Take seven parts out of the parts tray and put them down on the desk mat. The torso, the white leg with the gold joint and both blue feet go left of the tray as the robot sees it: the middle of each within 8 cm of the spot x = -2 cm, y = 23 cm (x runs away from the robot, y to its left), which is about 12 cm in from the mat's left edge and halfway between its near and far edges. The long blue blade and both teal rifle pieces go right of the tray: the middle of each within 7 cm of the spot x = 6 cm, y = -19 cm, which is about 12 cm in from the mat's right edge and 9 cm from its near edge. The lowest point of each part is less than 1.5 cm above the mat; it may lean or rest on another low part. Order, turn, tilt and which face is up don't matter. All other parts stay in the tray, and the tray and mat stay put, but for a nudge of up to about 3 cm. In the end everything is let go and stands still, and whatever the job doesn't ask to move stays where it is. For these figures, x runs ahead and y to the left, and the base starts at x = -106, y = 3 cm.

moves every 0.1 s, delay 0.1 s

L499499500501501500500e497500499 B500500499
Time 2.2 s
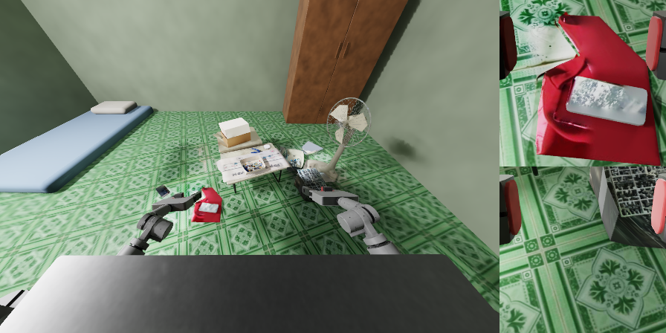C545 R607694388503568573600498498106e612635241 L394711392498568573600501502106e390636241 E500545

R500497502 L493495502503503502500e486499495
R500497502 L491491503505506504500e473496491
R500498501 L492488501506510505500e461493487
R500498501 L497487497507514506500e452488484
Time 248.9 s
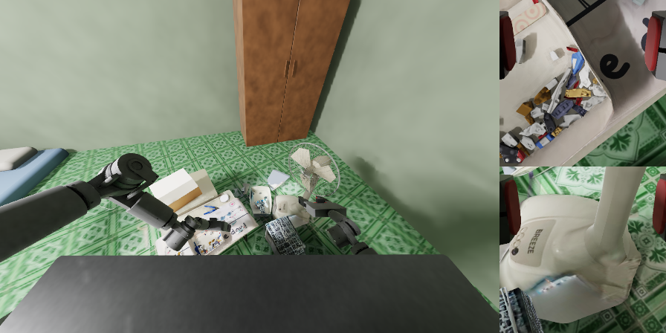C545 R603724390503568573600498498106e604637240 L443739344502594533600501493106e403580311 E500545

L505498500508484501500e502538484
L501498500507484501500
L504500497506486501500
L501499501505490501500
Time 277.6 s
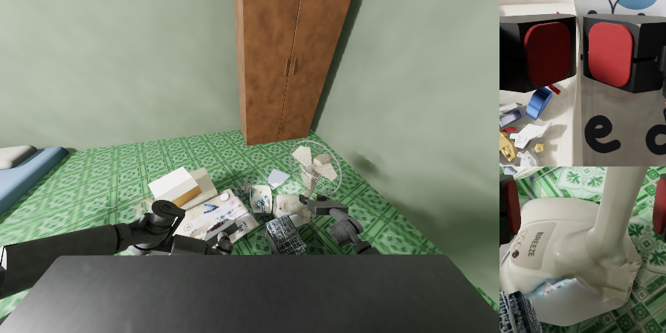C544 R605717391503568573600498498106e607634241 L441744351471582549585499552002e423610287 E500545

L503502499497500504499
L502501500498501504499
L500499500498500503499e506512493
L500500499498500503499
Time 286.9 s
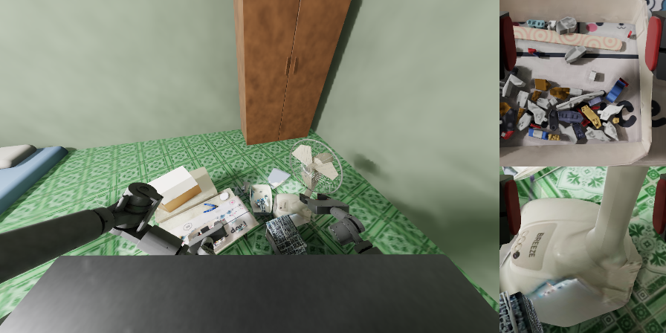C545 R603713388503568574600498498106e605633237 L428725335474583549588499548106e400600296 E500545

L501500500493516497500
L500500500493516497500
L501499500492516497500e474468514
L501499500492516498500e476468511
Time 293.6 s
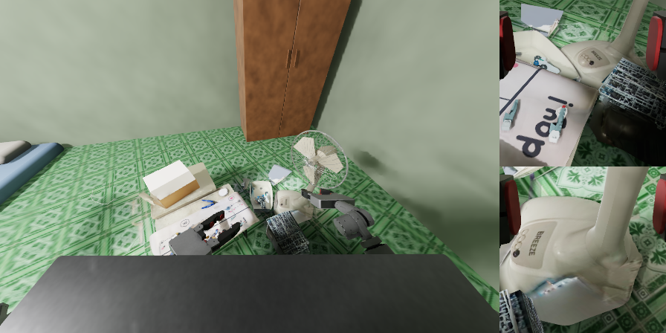C545 R607699390503568573600498498106e612633241 L472687336566530569575483436106e356617222 E500545

L496502502e489494525
L488509504498497501500e488492524
L483516503497497504500e489491523
L477522502497496506500e489491522
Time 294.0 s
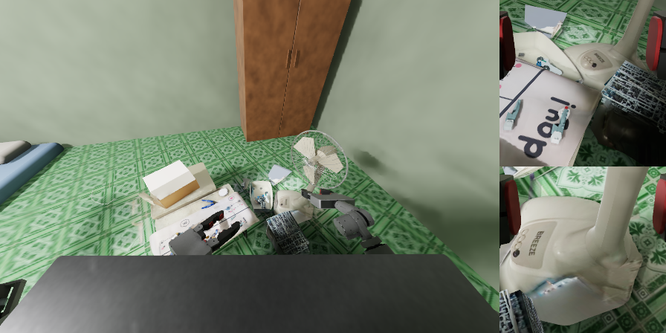C545 R607699390503568573600498498106e612633241 L470689337564531571577483438106e351614233 E500545

L473525501497496507500e490490521
L470528500496497508500e490490519
L467529499496497509500e491490517
L467528497496496509500e493491515
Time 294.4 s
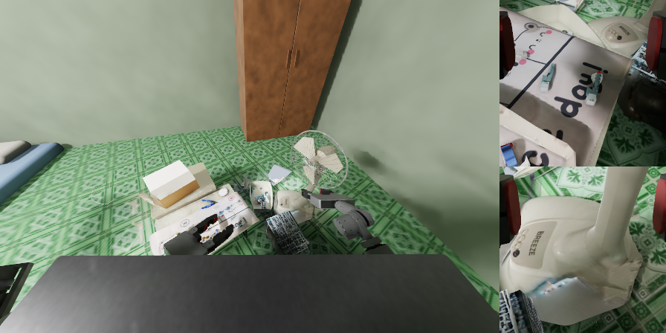C545 R607699390503568573600498498106e612633241 L459700337557541572581489442106e347610241 E500545

L468526496496497509500e494491513
L470523496497498508500e494492510
L474518497498498507500e496493509
L481514497498498505500e497495506
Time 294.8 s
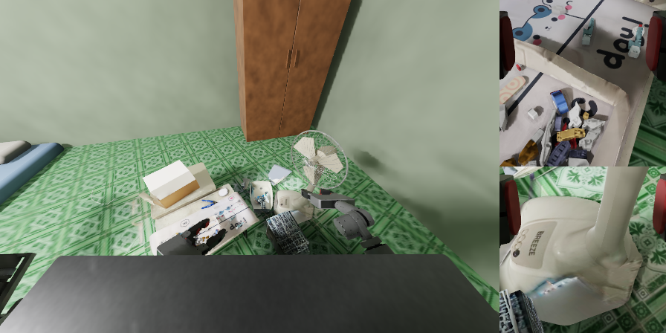C545 R607699390503568573600498498106e612633241 L446710335548551571584496446106e344607246 E500545

L489508499499499503500e498497503
L496503500e499498501
hold
hold
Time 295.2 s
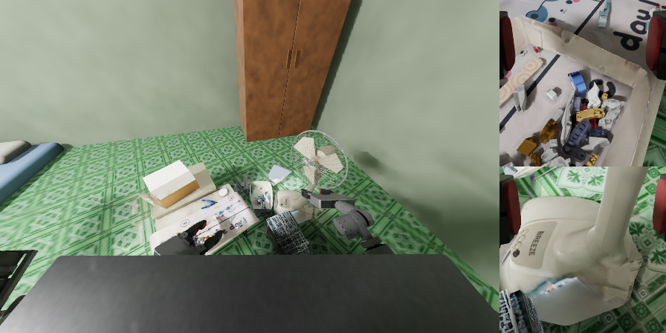C545 R607699390503568573600498498106e612633241 L442713334545553571585499447106e344606248 E500545

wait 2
L504500501497493501500
L508499503494486502500
L509500502493483501500
L512499502493483501500
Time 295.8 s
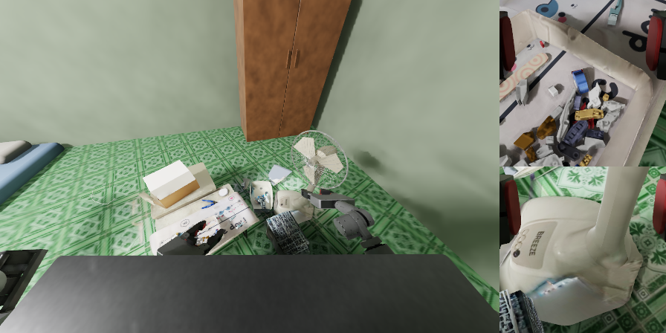C545 R607699390503568573600498498106e612633241 L443713336534558574591499458106e349610249 E500545

L509499503493483501500
L510500502493483500500
L511500502493483499500
L509499503493483500500e550521510
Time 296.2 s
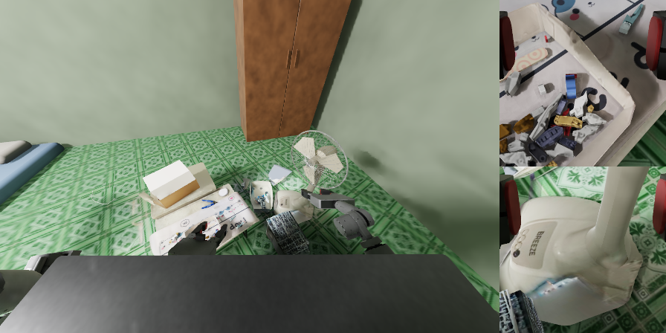C545 R607699390503568573600498498106e612633241 L447712338515565574598497483106e365622251 E500545

L510499503493483499500e552517511
L510499502493483499500
L511499503493483498500
L512499503493483497500
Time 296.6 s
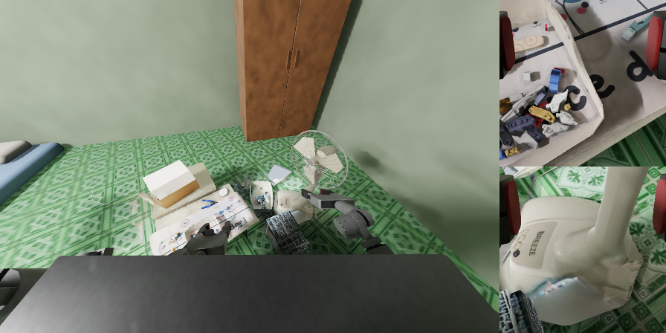C545 R607699390503568573600498498106e612633241 L452711339497573568600496509106e387629254 E500545

L511499503494483497500
L511498503494483497500
L507498502496490498500
L506500502497491498500
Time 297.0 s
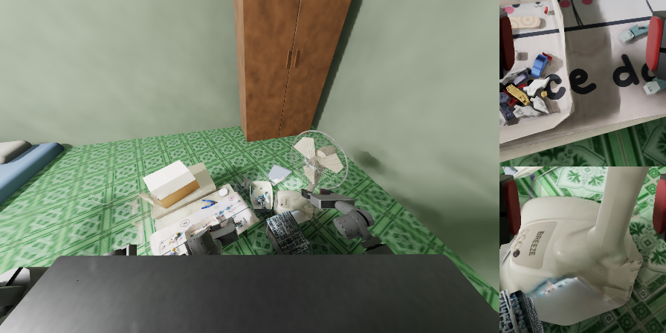C545 R607699390503568573600498498106e612633241 L456711340485579559595494532106e408630256 E500545

L507501503496487497500
L505501502497490497500
L505502502499497499500
L505504502
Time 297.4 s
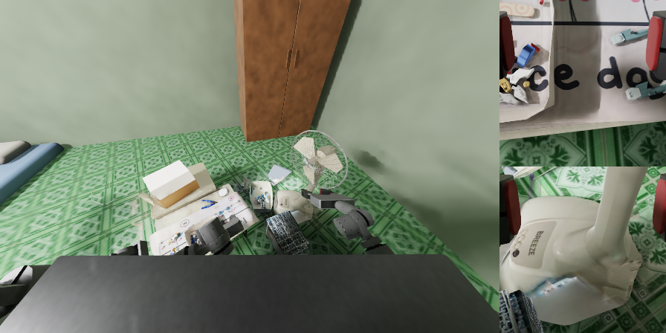C545 R607699390503568573600498498106e612633241 L459711342481582554589492544106e417628258 E500545

L504504503
L503504502
L504503502
L504502502
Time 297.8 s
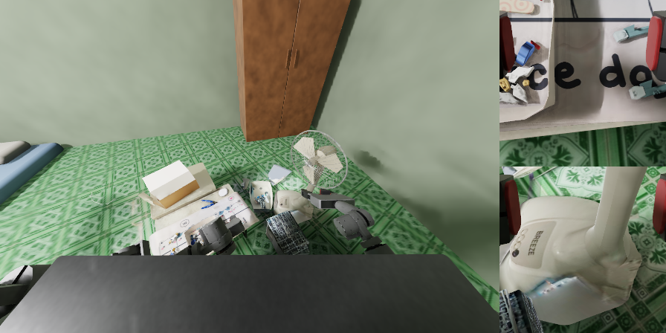C545 R607699390503568573600498498106e612633241 L459713342479582553589494545106e419627258 E500545

L503502502
L502503502e500498507
L502503501e499498507
L502502502
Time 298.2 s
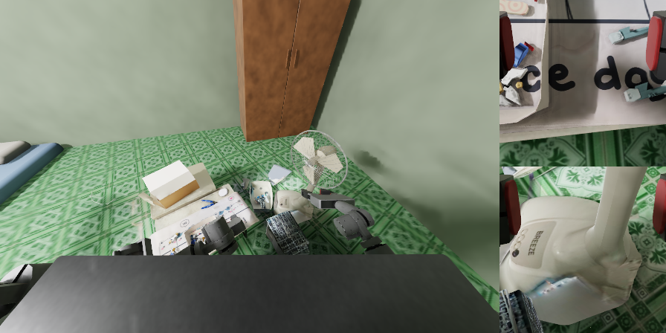C545 R607699390503568573600498498106e612633241 L460714343479582553589493545106e420627260 E500545

L502503501
L502503502
L502503502
L503502502
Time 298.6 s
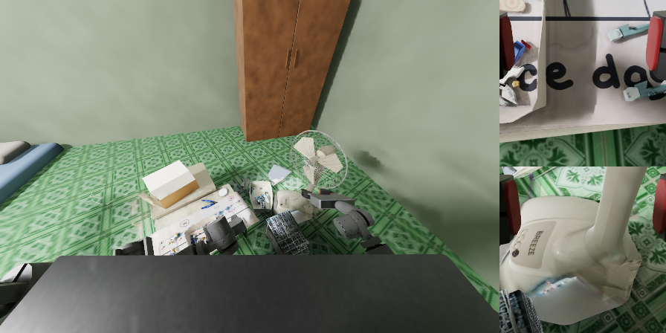C545 R607699390503568573600498498106e612633241 L461715343479582553589494545106e420626260 E500545

L503502501
L503503501
L501502502
Le499499505
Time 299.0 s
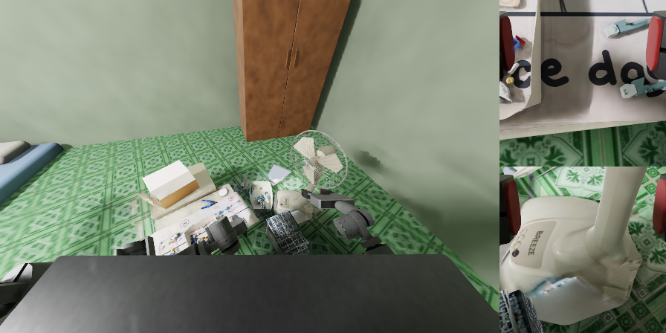C545 R607699390503568573600498498106e612633241 L462716343479582553589494545106e421626261 E500545

Le498499505
hold
hold
hold
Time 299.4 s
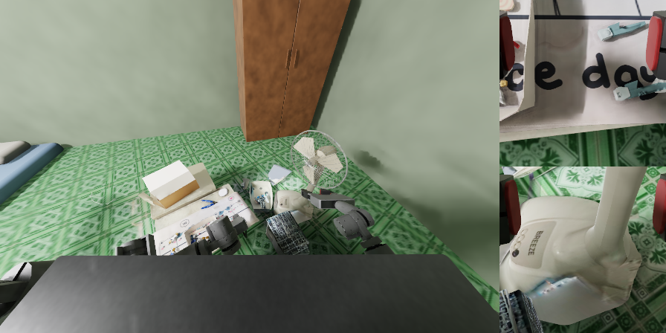C545 R607699390503568573600498498106e612633241 L463716345480582554589493545106e421626262 E500545

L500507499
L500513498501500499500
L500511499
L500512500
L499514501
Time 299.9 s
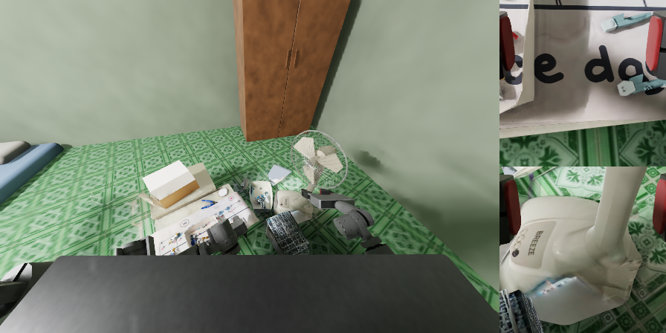C545 R607699390503568573600498498106e612633241 L463720344481582554589492545106e421626261 E500545

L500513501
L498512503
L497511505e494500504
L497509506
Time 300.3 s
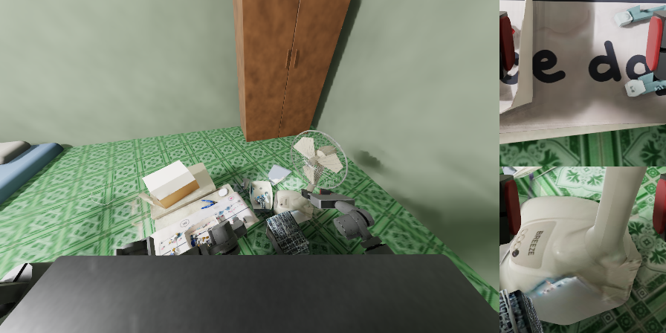C545 R607699390503568573600498498106e612633241 L462725344481582554589492545106e420626261 E500545

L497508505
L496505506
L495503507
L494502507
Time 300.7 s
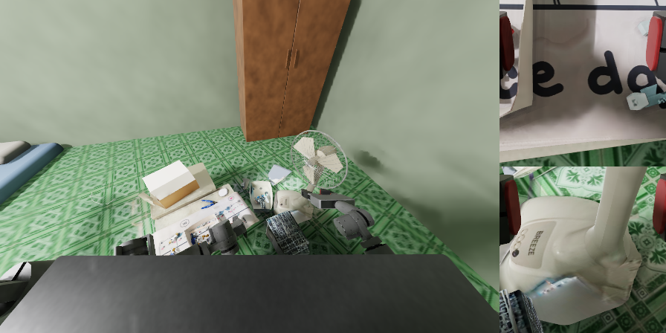C545 R607699390503568573600498498106e612633241 L461727348481581555590492544106e420626263 E500545

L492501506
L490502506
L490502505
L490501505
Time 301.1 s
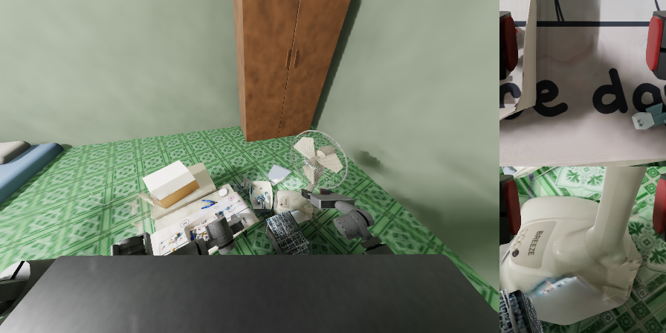C545 R607699390503568573600498498106e612633241 L458727351481581555590492544106e417626264 E500545

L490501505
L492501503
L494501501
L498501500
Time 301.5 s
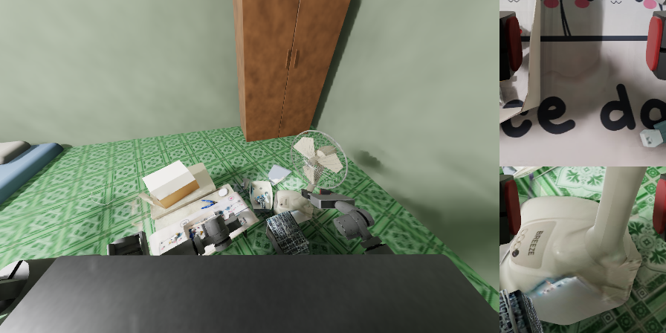C545 R607699390503568573600498498106e612633241 L455727353481581555590491544106e414626265 E500545

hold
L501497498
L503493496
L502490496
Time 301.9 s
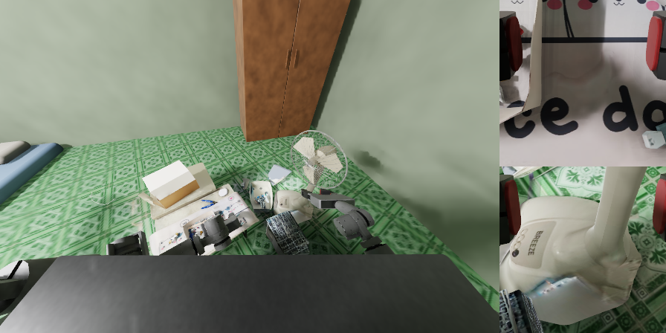C545 R607699390503568573600498498106e612633241 L454727352481581555589491544106e414626265 E500545

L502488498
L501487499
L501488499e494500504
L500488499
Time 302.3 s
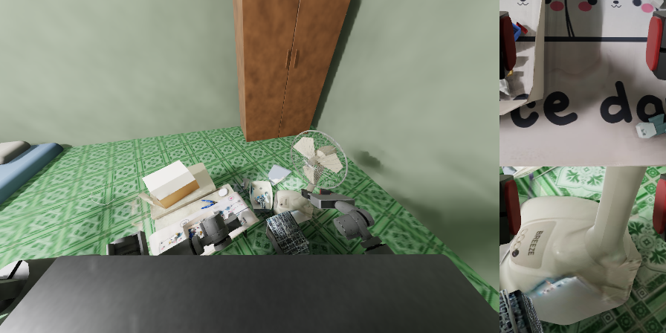C545 R607699390503568573600498498106e612633241 L455722351481582554589491545106e413626265 E500545

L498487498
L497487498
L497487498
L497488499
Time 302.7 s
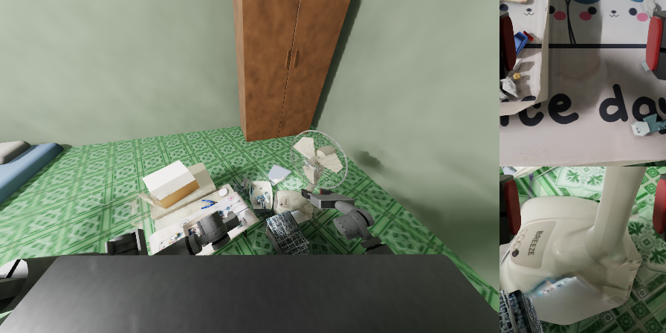C545 R607699390503568573600498498106e612633241 L454716350481582554589491545106e411626266 E500545

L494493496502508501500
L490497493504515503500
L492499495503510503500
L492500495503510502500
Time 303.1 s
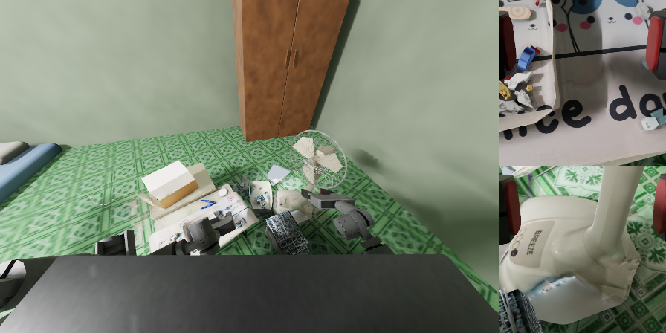C545 R607699390503568573600498498106e612633241 L450713348485579559594493534106e401627265 E500545

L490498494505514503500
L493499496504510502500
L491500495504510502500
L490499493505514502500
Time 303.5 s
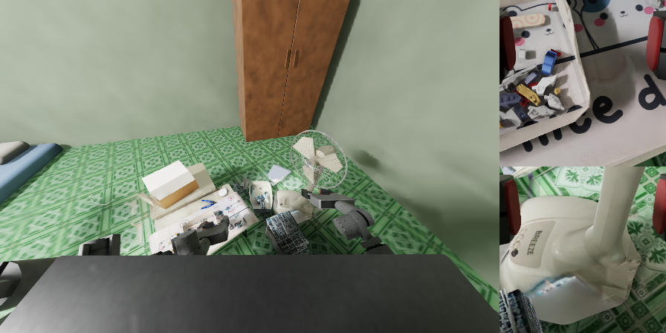C545 R607699390503568573600498498106e612633241 L447713346493576565598494517106e388627262 E500545

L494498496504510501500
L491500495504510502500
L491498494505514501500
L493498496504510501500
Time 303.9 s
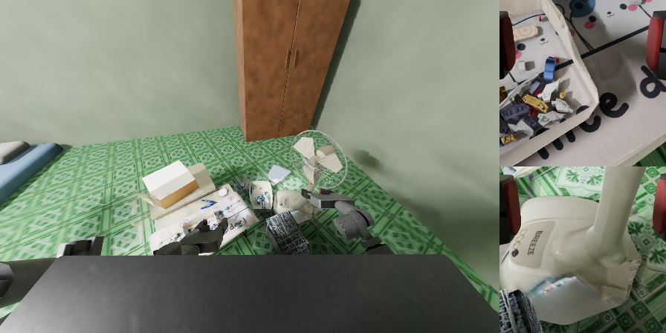C545 R607699390503568573600498498106e612633241 L445712344504571570600495499106e374624260 E500545

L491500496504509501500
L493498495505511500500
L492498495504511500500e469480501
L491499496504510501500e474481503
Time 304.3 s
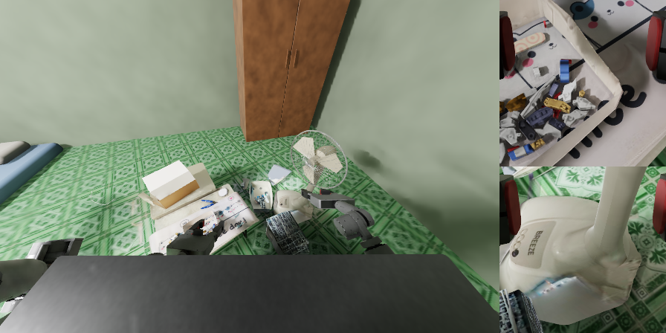C545 R607699390503568573600498498106e612633241 L441712341514567573599497484106e360617258 E500545

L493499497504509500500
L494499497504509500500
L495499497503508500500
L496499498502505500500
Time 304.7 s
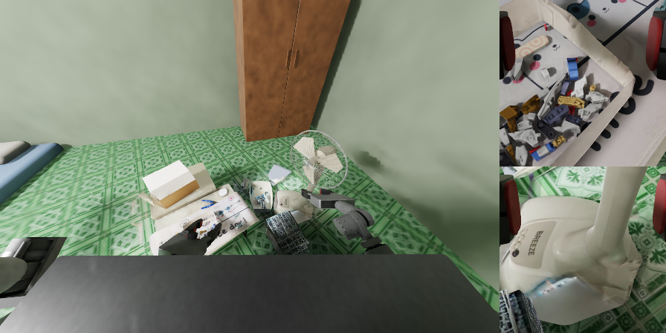C545 R607699390503568573600498498106e612633241 L438711340524562574596498471106e351610258 E500545

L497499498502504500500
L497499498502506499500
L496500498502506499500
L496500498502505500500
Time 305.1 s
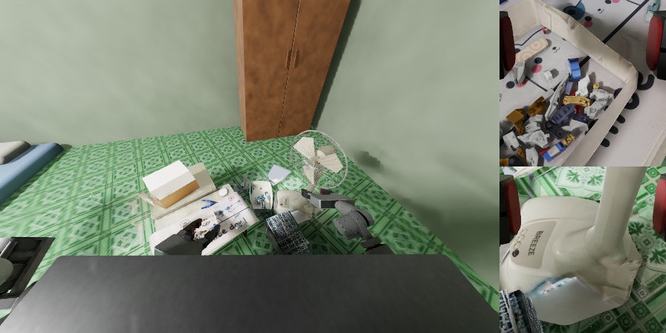C545 R607699390503568573600498498106e612633241 L436711339530560574593498463106e346606257 E500545

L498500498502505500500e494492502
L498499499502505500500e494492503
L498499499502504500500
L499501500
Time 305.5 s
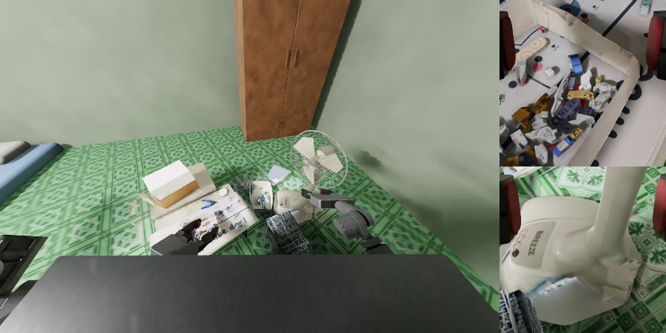C545 R607699390503568573600498498106e612633241 L435711338536558573590499457106e343603256 E500545

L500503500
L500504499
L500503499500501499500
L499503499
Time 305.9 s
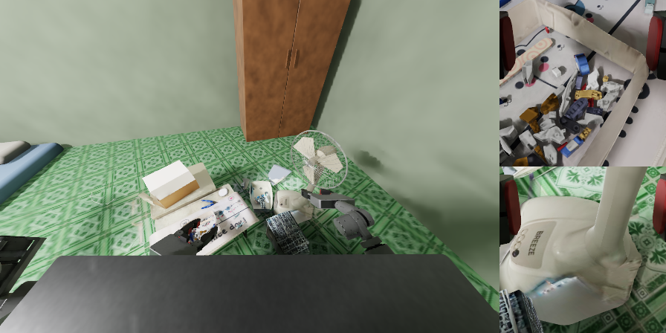C545 R607699390503568573600498498106e612633241 L434712338536557573590499456106e343602256 E500545

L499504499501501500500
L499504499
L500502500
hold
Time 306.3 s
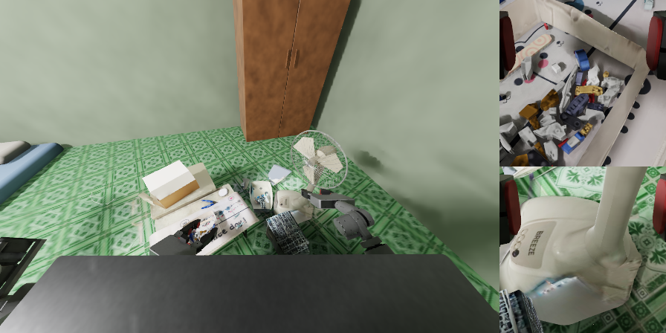C545 R607699390503568573600498498106e612633241 L433714338537557573589500455106e343602255 E500545

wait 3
L496501504500505500500
L492501508499509500500
L492501507500508501500
L490500509500507501500
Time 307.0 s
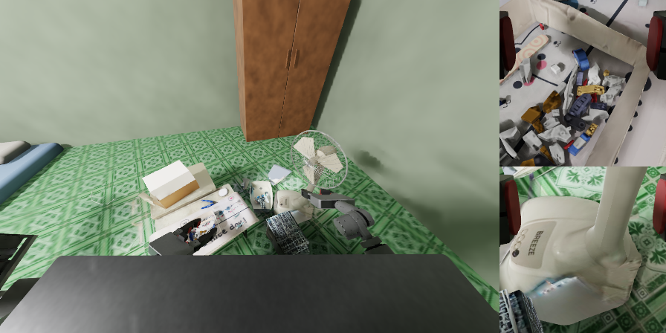C545 R607699390503568573600498498106e612633241 L432714340543557570586499448106e340598256 E500545

L490501509500509500500
L492501509499510500500
L492500509500509501500
L491500509500508501500
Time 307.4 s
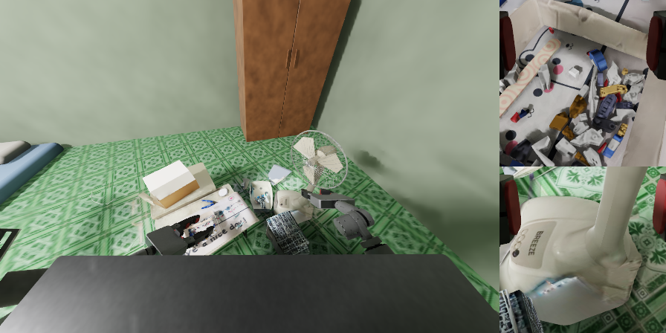C545 R607699390503568573600498498106e612633241 L428715343551558564579498438106e337593258 E500545

L491501509500509501500
L490501510500510501500
L493500509501510501500
L493502507500510501500
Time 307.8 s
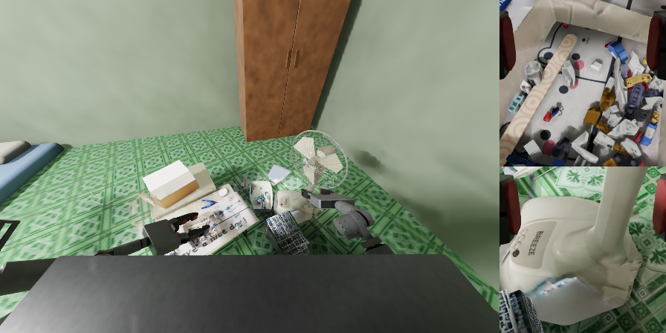C545 R607699390503568573600498498106e612633241 L422716347558559556571499429106e337589263 E500545

L493500510500511500500
L492501511501511501500
L497500507501508501500
L497504506500505500500
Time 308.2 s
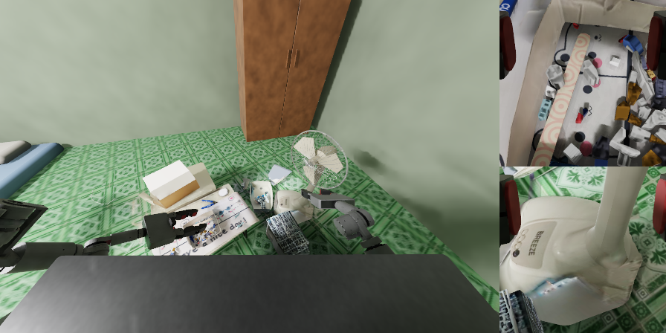C545 R607699390503568573600498498106e612633241 L418716352564560548560500420106e341587273 E500545

L497509505500504500500
L497511505500504500500
L497509503
L501510500
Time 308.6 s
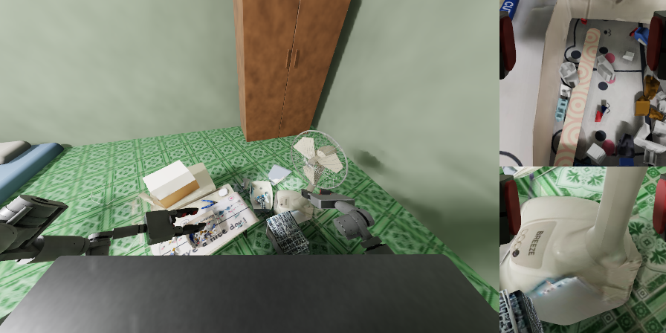C545 R607699390503568573600498498106e612633241 L416719354567560545556500417106e346591278 E500545

L500513500
L501514499
L501509499
L502503498
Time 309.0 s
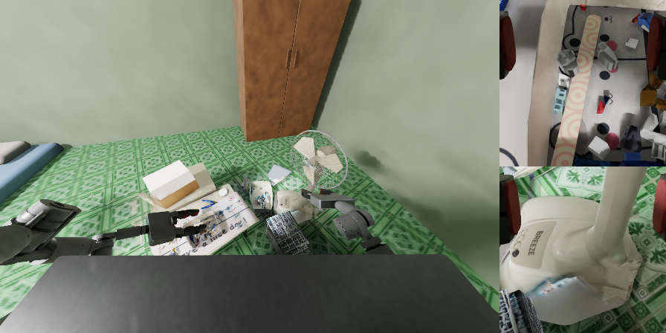C545 R607699390503568573600498498106e612633241 L417725354567560544555500416106e350595278 E500545

L503501495
L504501493
L506501493
L505501491
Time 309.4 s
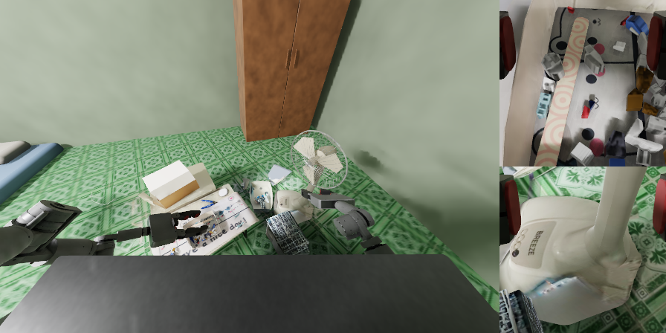C545 R607699390503568573600498498106e612633241 L419725352568559543554499416106e350596278 E500545

L506500488
L503500493
L503500493
L506500490
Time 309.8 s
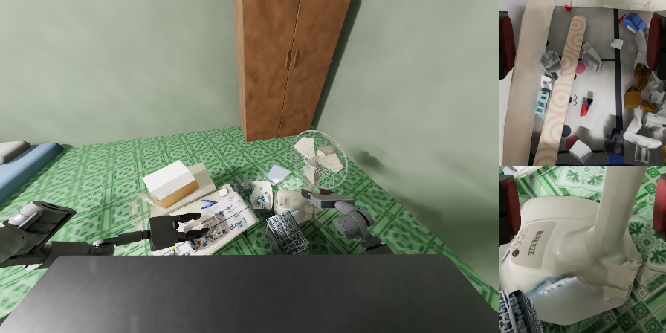C545 R607699390503568573600498498106e612633241 L421725348568559544555499416106e348595276 E500545

L505500492
L504501492
L505501489
L505500490
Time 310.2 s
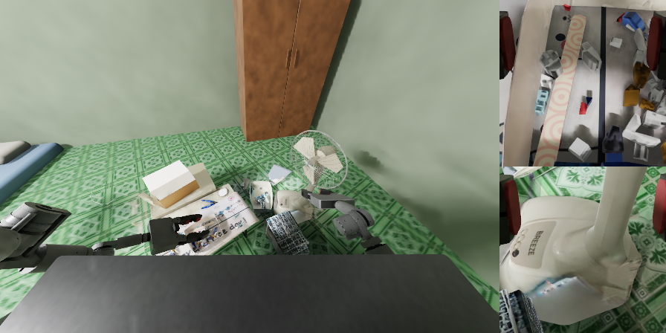C545 R607699390503568573600498498106e612633241 L424725344568559544555499416106e346594275 E500545

L504500494
L502500496
L501501498
L500499501
